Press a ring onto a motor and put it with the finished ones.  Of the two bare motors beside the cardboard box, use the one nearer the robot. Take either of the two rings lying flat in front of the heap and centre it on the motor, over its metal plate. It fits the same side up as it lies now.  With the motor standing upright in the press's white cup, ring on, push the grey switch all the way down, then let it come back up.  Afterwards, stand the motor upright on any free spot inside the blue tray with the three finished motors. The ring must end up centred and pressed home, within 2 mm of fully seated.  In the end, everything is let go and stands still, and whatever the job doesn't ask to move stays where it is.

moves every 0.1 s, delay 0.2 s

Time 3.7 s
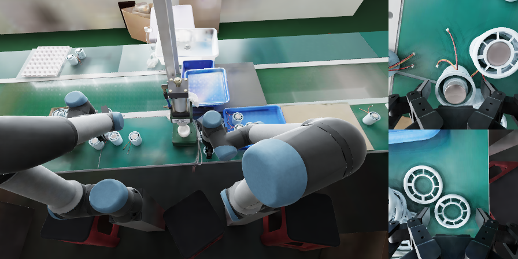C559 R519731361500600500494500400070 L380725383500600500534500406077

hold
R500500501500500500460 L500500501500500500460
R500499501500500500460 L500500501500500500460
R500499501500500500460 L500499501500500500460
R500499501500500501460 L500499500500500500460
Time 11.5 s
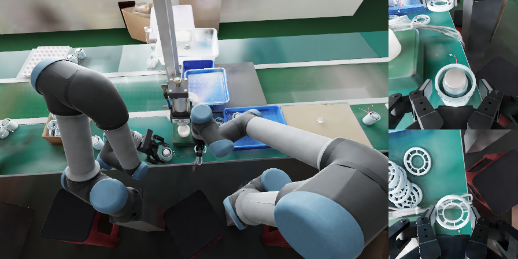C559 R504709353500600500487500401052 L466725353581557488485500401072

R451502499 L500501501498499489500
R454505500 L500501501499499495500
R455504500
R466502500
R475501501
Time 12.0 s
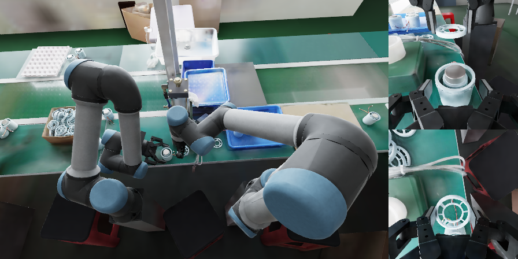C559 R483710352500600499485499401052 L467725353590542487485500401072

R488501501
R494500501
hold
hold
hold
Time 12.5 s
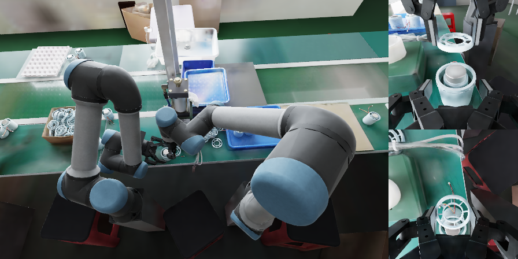C559 R477711352500600500485500401052 L466725353590542487486500401072

R489499502
R479500504
R471501505
R471502505
R479506503
R489511502
R497511500
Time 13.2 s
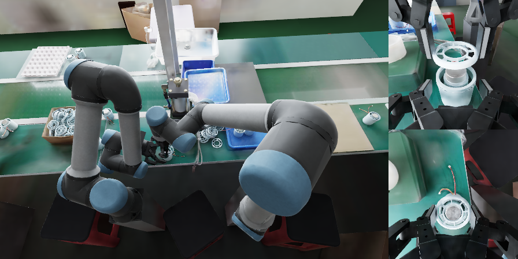C559 R466712353500600500485500401052 L466725353590542487486500401072

R499508500
R500506499
R500507500
R500505500
R500503499
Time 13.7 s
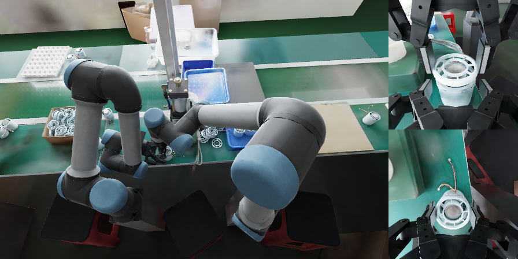C559 R465715354500600500485500401052 L466725353590542487486500401072

hold
hold
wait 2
R501500500500500500516 L500500500500500500460
R501500500500500500516 L500500500500500500460
R501490500500500500516 L500500500500500500460
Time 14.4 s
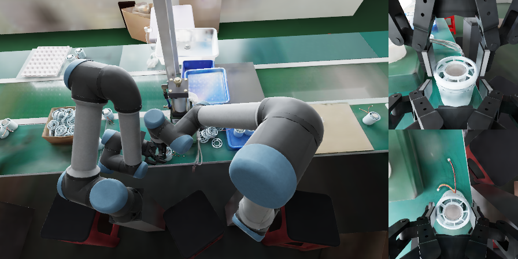C559 R465716353500600500485500401052 L466725353590542487486500401070

R500479500500500500512 L500500500500500500460
R512470499500498500500 L500500500500500500460
R523468498500496500500 L500500500500500500460
R543476496501491500500 L500500500500500500460
R555484494501489500500
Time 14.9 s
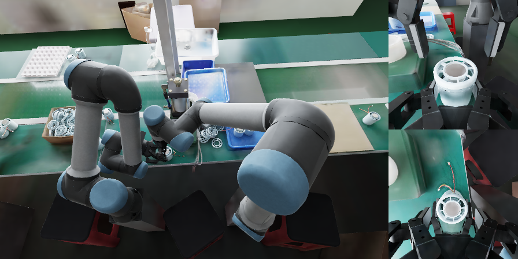C559 R469708353501600499488499401068 L466725353590542487486500401050

R568490494500485500500 L499490500
R572489494500483500500 L499480500
R568489500500473500500 L502464503
R561489504501466500500 L505457505500498499490
R550490512500456499500 L512460516501494499490
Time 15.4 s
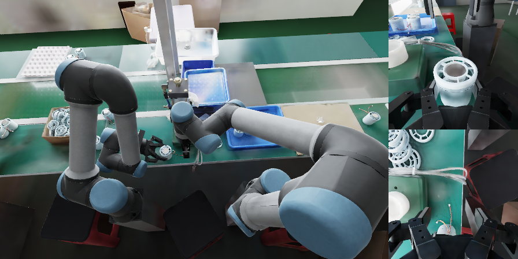C559 R498702351501600500513500401068 L466719353590542487486499401050

R545491515501452499500 L518469524500490500490
R540492518501449498500 L523480530500488500490
R540492517502449498500 L524483530500488500490
R534494521504448497500 L523491529500489500490
R530497524506448497500 L522495528500490500490
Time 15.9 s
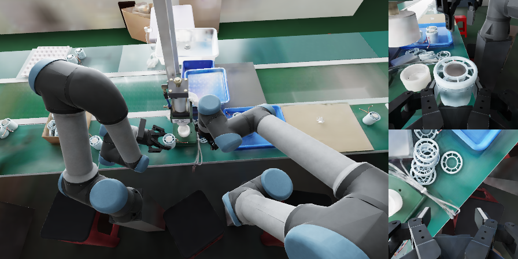C559 R518698358502600502578500437068 L474706364591542500500500400050

R519502530510448497500 L522499527500491499490
R513504533513448498500 L522499527500491499490
R506506536515448500500 L521499526500491500490
R506507536515448502500 L520499526500491500490
R501509536515449506500 L516499520500493500490
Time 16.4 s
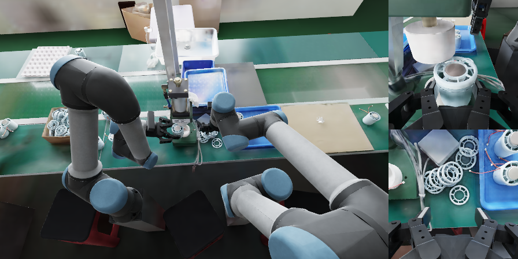C559 R526699371497598519599500516068 L483705378590542515516500401050

R497511536515449508500 L513499515500495499490
R487516536514453511500 L507499506
R481520537513455513500 L504498502
R475522534510460514500 L501498499
R474522532508464514500 L501499499
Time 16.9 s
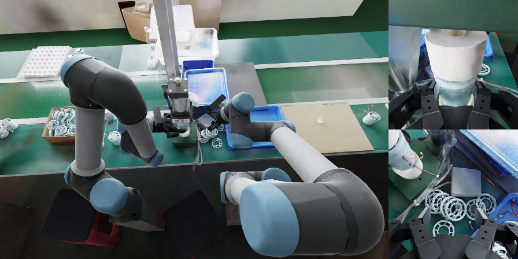C559 R522705388463589526558500581068 L487705384588542521524500403050

R476519526505471513500
R481516523504476511500 L501499499
R487510516502483508500
R491507512502488505500
R496502506501495502500
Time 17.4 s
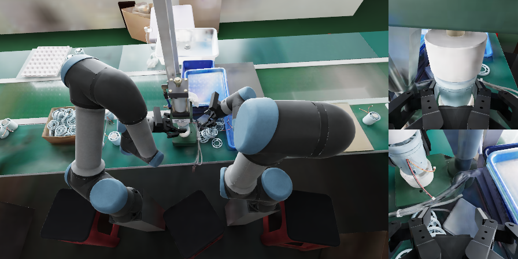C559 R512713399438578510516500599068 L488705384588542521523500403050

R499501503
hold
hold
hold
hold
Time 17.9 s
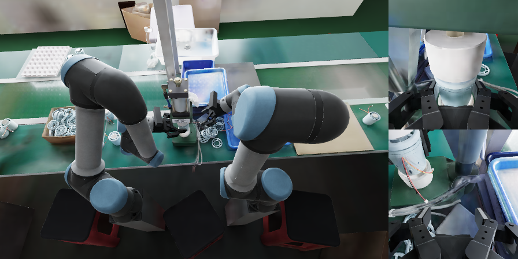C559 R510714400436577507512500599068 L488705384589541521523500403050

L499500499
L499501499
L498502500
L498503500
L498503500
L498503500
L498504501
L499504501
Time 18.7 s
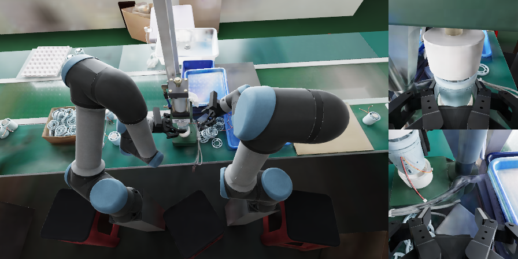C559 R510714400436577508511500599068 L487705383589541521523500403050

L499505501
L499504501
L499505501
L499504501
L499505501
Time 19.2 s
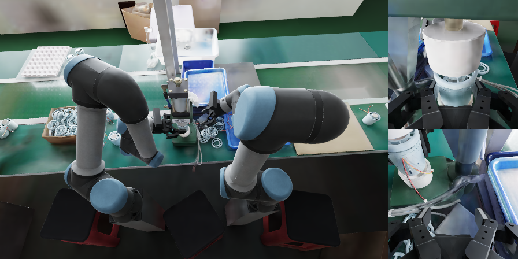C559 R510714400436577508511500599068 L487706383589541521523500403050

L499504501
L500504501
L500504501
L500504501
L499504501
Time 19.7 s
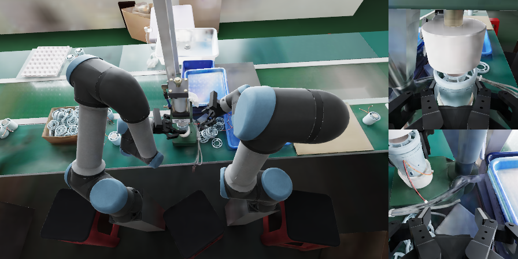C559 R510714400436577508511500599068 L487707383589541521523500403050

L499503501
L499502501
L499502501
L500502501
hold
L500500500
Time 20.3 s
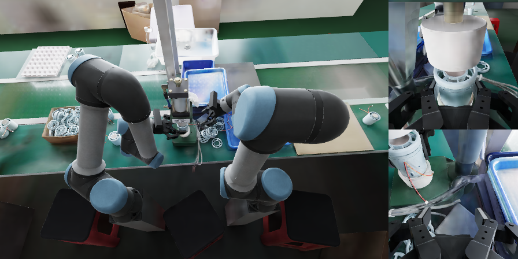C559 R510714400436577508511500599068 L487708384589541521523500403050

hold
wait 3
R500500500500500500460 L500500500500500500522
R500500500500500500460 L500500500500500500522
R500500500500500500460 L500500500500500500522
R500500500500500500460 L500500500500500500516
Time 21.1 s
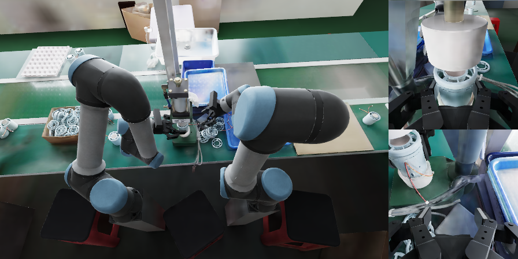C559 R510714400436577508511500599051 L487708384589541521523500403057

R500500500500500500464 L490499498
R500500500500500500474 L481498496
R500503500500500500488 L466495493
R500507500 L458492491
R500510500 L455489490
